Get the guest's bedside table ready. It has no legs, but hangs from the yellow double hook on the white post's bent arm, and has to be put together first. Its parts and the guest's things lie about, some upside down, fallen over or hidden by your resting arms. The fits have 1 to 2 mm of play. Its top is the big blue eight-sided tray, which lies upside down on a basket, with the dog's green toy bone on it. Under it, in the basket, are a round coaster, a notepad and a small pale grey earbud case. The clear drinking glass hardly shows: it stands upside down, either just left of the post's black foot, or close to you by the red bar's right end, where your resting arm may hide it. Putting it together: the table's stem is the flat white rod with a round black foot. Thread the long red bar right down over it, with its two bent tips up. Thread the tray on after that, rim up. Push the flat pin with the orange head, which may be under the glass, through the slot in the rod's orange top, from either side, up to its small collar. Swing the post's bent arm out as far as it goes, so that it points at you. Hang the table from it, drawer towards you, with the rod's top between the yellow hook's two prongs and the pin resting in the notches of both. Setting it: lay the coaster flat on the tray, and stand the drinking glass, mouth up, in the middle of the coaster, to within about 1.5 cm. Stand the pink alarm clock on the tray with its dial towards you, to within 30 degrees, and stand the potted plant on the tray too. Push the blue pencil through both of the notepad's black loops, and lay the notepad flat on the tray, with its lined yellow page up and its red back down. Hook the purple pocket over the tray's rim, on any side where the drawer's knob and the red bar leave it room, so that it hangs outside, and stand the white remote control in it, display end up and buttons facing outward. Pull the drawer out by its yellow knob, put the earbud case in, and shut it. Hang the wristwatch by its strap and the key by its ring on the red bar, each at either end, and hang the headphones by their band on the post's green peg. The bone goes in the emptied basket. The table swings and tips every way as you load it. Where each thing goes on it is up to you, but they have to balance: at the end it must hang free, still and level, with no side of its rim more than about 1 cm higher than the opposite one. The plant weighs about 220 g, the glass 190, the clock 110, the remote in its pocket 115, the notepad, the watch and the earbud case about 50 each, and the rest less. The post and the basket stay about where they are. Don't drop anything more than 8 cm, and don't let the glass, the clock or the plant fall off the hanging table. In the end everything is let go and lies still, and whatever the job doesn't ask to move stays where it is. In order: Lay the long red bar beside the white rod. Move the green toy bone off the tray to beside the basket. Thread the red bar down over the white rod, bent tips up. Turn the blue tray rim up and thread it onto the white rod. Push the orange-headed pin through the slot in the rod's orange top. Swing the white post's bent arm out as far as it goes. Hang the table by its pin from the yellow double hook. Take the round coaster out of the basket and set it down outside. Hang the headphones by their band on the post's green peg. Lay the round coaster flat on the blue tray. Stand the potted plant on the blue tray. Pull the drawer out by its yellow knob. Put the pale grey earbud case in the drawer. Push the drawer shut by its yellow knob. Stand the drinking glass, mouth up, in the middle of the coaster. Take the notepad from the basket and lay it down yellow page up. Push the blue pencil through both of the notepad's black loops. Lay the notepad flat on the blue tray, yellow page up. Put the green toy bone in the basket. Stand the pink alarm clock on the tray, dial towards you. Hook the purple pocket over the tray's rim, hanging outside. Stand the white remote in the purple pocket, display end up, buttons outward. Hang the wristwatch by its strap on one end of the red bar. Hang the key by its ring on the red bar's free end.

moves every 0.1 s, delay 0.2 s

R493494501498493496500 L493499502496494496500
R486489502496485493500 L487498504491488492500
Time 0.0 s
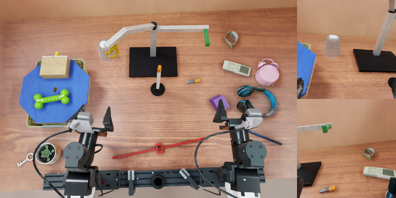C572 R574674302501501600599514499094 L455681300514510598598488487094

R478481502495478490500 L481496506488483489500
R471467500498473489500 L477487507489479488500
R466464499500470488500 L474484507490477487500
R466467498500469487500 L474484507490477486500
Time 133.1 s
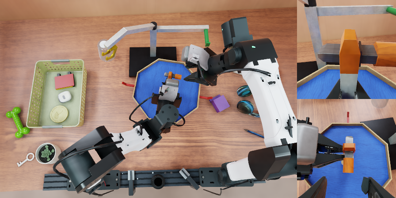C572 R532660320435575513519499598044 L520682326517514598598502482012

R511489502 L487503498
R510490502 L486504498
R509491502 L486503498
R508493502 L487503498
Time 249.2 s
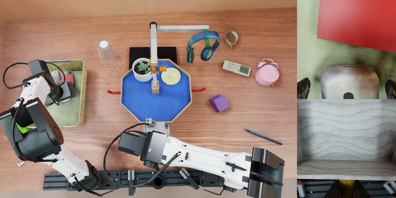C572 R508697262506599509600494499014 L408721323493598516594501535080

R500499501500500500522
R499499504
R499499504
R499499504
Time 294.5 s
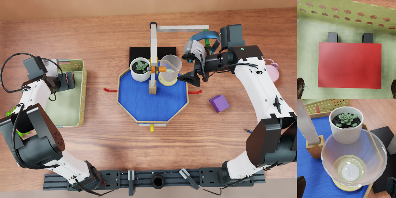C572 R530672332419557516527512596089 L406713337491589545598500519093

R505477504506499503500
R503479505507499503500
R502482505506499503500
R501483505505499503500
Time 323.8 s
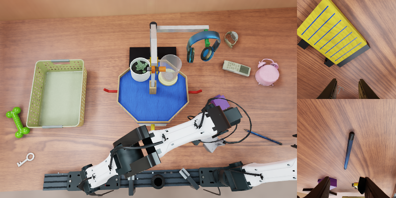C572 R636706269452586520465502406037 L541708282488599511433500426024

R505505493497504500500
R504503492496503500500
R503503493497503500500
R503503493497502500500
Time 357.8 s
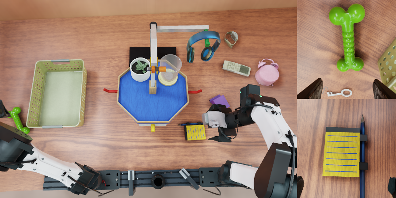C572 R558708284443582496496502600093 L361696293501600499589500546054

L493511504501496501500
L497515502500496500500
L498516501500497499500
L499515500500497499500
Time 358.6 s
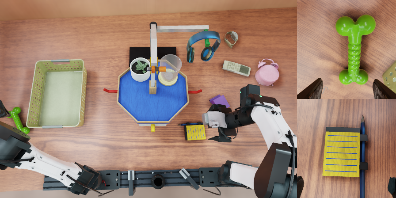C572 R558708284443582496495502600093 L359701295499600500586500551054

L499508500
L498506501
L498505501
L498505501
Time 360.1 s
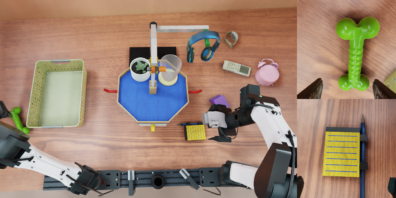C572 R558708285443582496495501600093 L358704295500600500585500553054

R485517490496503501500
R486514491496504502500
R489508493496503502500
R490507492496503502500
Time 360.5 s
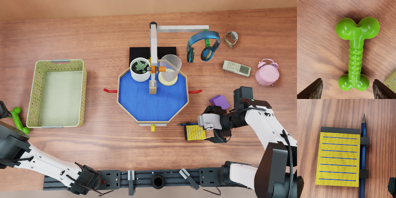C572 R555714285445583498494498600093 L358704295500600500585500553054

R490507494497503502500
R490508493496503502500
R490507493496503502500
R490507493496502503500
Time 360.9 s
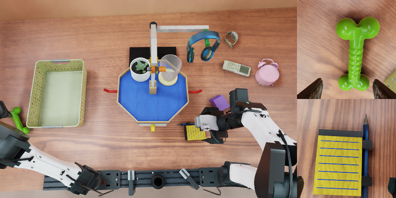C572 R553716284445583498494498600093 L358704295500600500585500553054

R491507492497502503500
R492505493497502503500
R493502493497502503500
R494500495497502503500
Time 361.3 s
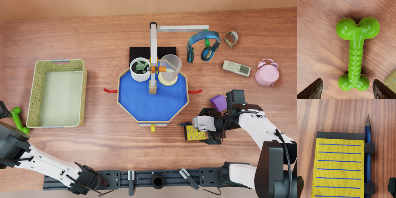C572 R552718284445584498495499600093 L358704295500600500585500553054

R495500495497502503500
R495500495497502503500
R495500495498501503500
R495500495
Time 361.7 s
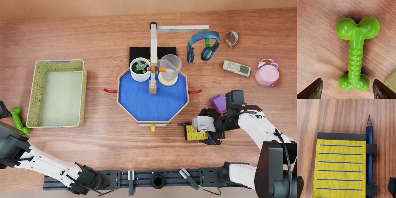C572 R551718284445583498496499600093 L358704295500600500585500553054

R497500497
hold
hold
hold
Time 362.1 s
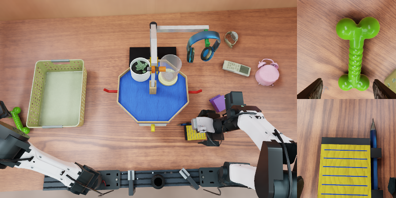C572 R550718282443582497496501600093 L358704295500600500585500553054

hold
R498503500 L504513501
R497505500 L508524501
R497504499 L513524498
R497505499 L515520498498500497500
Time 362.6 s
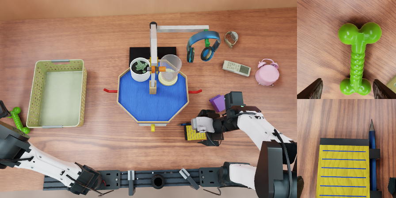C572 R550719283443582498496500600093 L357708295498600502585501553054

R497505499 L511518501
R497505499 L512519500
R498504498 L512516500
R498504499 L511514501
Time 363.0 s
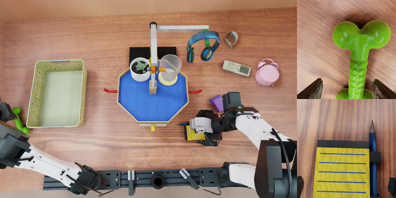C572 R549720283443582498496500600093 L359715294499600501584500554054

R498504499 L510513502
R498503499 L510514501
R498503498 L510514501
R498503499 L510514501
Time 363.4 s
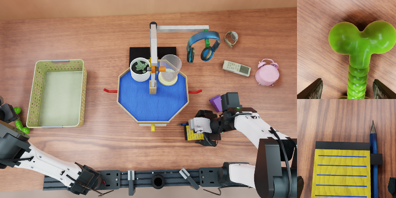C572 R548721283443582498496500600093 L359718294498600502584501554054

R498503499 L510513501
R498503499 L510512501
R499502499 L510509500
R500502499 L510506501
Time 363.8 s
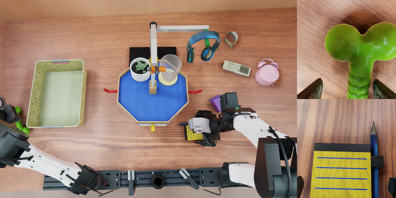C572 R547722283443582498496500600093 L359721294499600501584501554054

R500501499 L509505501
L509504501
L509504501
L507503501
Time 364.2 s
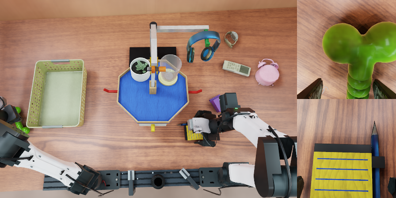C572 R547722283443582498496500600093 L360721294499600501584500554054

L504502501
hold
hold
hold
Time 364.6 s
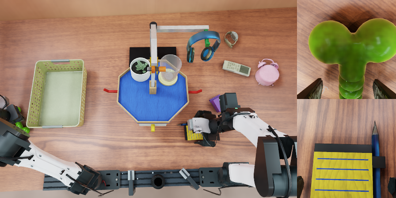C572 R547722283443582497496501600093 L361722295500600500585500553054

hold
R500500500500500499460 L500500500500500500460
R500500500500500499460 L500500500500500500460
R500500500500501499460 L500500500500500500466
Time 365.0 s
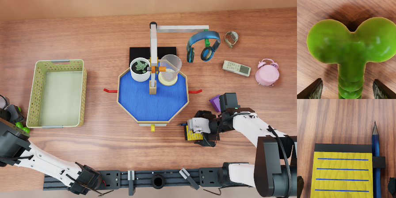C572 R547722283443582497496501600073 L361722295500600500585500553034

R501500500500501499460 L499500499500500501478
R501493500500500499460 L499492499499500501478
R501486500 L500485498499500501478
R502474503 L499472499
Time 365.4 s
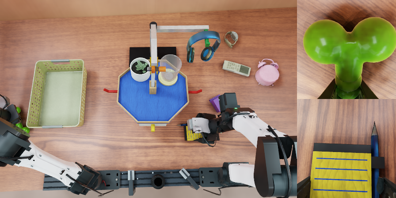C572 R547722282443582497497502600072 L362722295501600501585499553022

R502464509504500499490 L498460500
R511450515509503496490 L497438506502500504490
R520440515511505494490 L493420513505500507490
R518455515511504494490 L491430513506500509490
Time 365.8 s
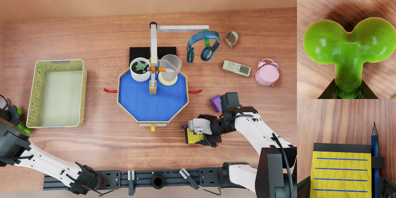C572 R547713279443582493497507600072 L365718293508600495584496553022

R511453512509508494490 L495428516507499511490
R504447501504512494490 L506426515504499508490
R495443500503516495490 L516433520504499507490
R488449502502518496490 L518441526506499509490
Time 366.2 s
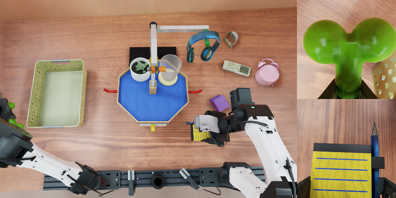C572 R550698278447585500505503600072 L368701295508600495584496553022

R484457497496519497490 L524451524505498508490
R490469499496517498490 L517462517505498507490
R487471502497518500490 L519468517505497507490
R483470502498519501490 L523471519505497506490
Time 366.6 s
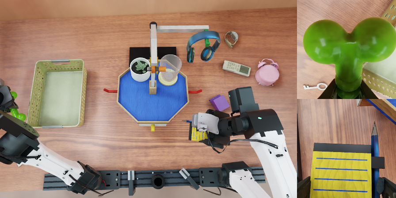C572 R545684277450586506517503598072 L376691303505600496586498552022

R477465501498520502490 L531474521504497505490
R483470503499518501490 L526478515504498504490
R482474510501519503490 L527484513503497503490
R478477515504519505490 L529489514503497503490
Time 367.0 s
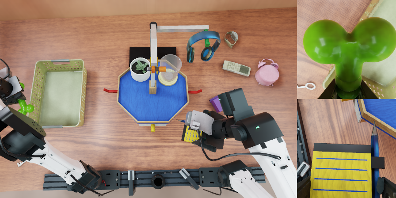C572 R538677274450586508529508595072 L385688311503600498586499551022

R473475517505520507490 L533491518503496503490
R481478514504517505490 L525489515504497504490
R480482519504518505490 L521496513504497504490
R476484526507517506490 L520504512504497504490
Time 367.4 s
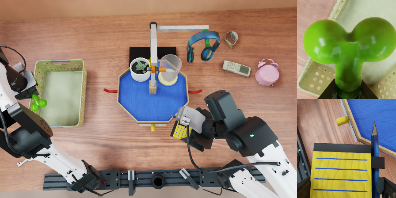C572 R530675277448584515539508592072 L394690315503600496585499552022

R471486529507518507490 L523510512504497503490
R482491522504515504490 L518504509503497502490
R482496523502515502490 L511507506504497502490
R478498528502514501490 L505514506505497503490
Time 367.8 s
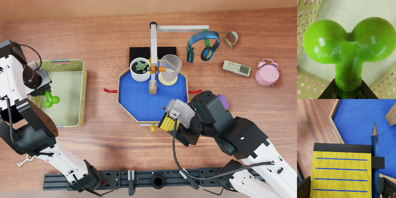C572 R519672283444579526551507586072 L403698320503600496585500553022

R471498532503514500490 L506524503503498502490
R480494527503512500490 L506513502
R478488529504511501490 L504512502
R474486534503511500490 L501517503
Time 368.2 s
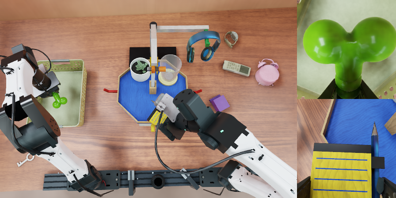C572 R511677288448581529558509581072 L405707321502600498584500554022

R467488538503510499490 L502524502
R477489530503509500490 L503518500
R477490530503509499490 L502517499
R475489532503508499490 L500514501
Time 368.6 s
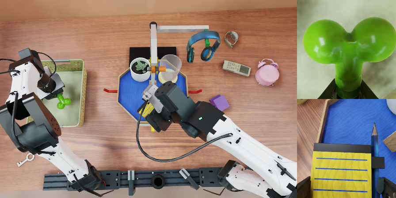C572 R502679296453583530564509576072 L406715322501600500584500555022

R472491533502508499490 L499514501
R478494528502507498490 L500512500
R486497521503506499490 L500506500
R491499516504504500490
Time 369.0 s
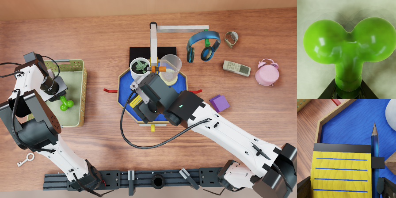C572 R494681303457585530569509572072 L406720322501600500584500555022

R495500513504504500490 L499499502
R496500512505503500490 L499498502
R497502511504503500490 L499498502
R499504510504502499490 L499499502
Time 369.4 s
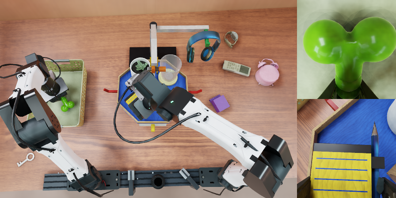C572 R492683305458586530570509570072 L406721322501600499584500555022

R501508508503502498490 L499498502
R501510507502502498490 L499498501
R501509507502502498490 L499498501
R501506507503502498490 L499499501
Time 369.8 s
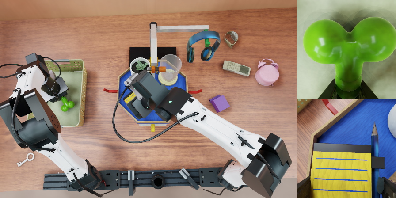C572 R491684306457585531571509570072 L407721322501600500584500555022

R502503507503502498490 L499499501
R502501507503502499490
R502501507503502499490
R502501506503502498490
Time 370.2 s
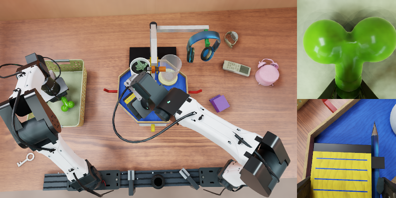C572 R491686306458585531571509570072 L407721322501600500584500555022

R502500506503502498490
R502500506502502499490
R501499504
R500498503
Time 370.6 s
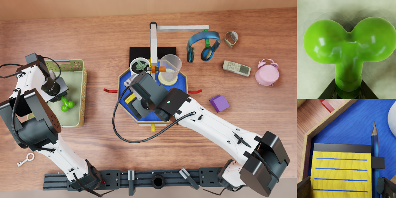C572 R491686307459585533572508569072 L407721322501600500584500555022

R500499502
R500498502
R500498501
R500498501
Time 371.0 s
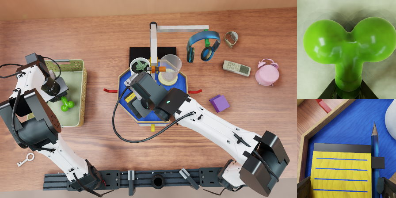C572 R491686307460585534572507569072 L406721322501600500584500555022

R500498501
R500498501
R499498500
R499498500
R499498500
hold
R499498500
R499498500
hold
hold
hold
R499498500
L500499501500500500518
L500499501500500500518
L500499501500500500515
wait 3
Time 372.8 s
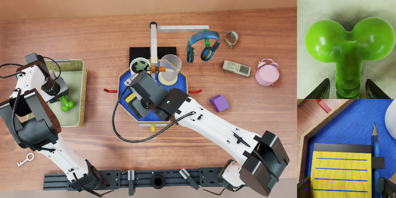C572 R491686307460585534572507569072 L406721322501600500584500555039

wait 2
R498505501501499498490 L500490499
R497511501502499496490 L500479499
R498514501502499496490 L500469500
R499515500501499496490 L499465502
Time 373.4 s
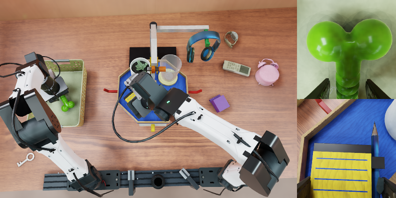C572 R491686308460585534572507569072 L406719322501600499584500555039

R501514499501499496490 L498464503504500502500
R503515498500499496490 L498470504504500502500
R504516498500499495490 L499475502503500502500
R505517497500499495490 L499479501
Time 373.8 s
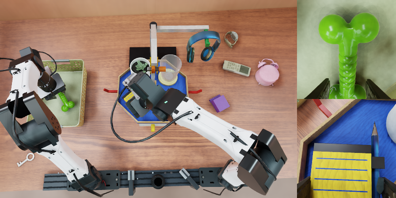C572 R490687309459584535572506569072 L406710323501600499584500555039

R505518497500499495490 L499480500
R506518496500499495490 L499480501
R507519495499499494490 L499480501503500501500
R508521495499499493490 L499481501
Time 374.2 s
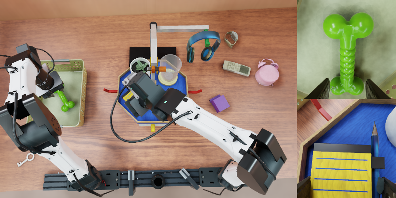C572 R489687309459583537572506569072 L406706323501600498584500555039

R508521495499499493490 L500481501
R508521495499499494490 L500483500
R507521494499498494490 L499486500
R508520494499498494490 L499488500
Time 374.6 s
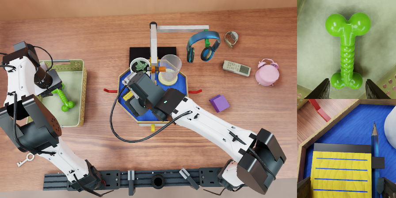C572 R489687310459583537572505569072 L406704323501600498584500555039

R508520494499498494490 L500490500
R507519494499498494490 L500490500
R506515495499499495490 L500491500
R503509497499499497490 L500491500
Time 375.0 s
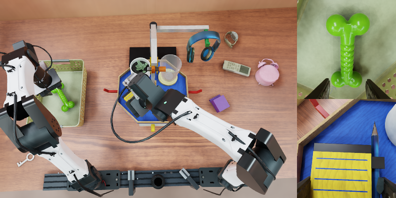C572 R490690309461585536572504569072 L406703323501600499584500555039

R502505499 L500492500
R501504499 L500495499
R501503499 L500498499
R501502499
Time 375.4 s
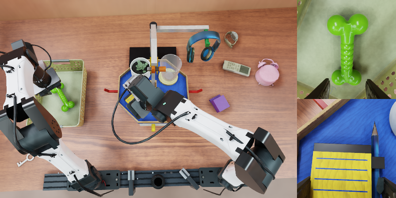C572 R491691308462585536571502570072 L406701323500600501584499555039

R501502499
R501502499
R501501499
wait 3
R500501499500500500514
R500501499500500500513
R500501499500500500511
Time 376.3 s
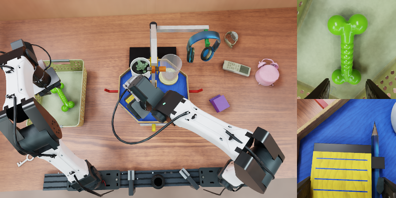C572 R491692308463586536571502570073 L406700323500600501584499555039

hold
hold
hold
hold
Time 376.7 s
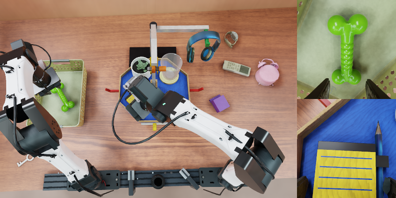C572 R491692308463586535571502570084 L406700323500600501584499555039

hold
R503489498
R506480494
R510465491
R509448491503500503500
R505438494504500506500
R501434497506500508500
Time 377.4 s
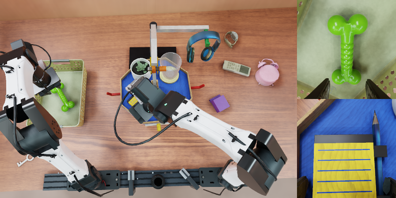C572 R497691304469590531572501570084 L406700323500600501584499555039

R513451496506502507500
R525467494506503506500
R525479494504503505500
R533491494503505502500
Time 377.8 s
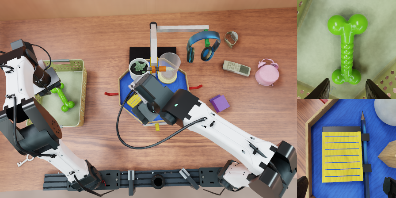C572 R500678301465587534571502570084 L406700323500600501584499555039

R539497496502506501500
R546498495503507501500
R533493498503505502500
R533494500504506502500
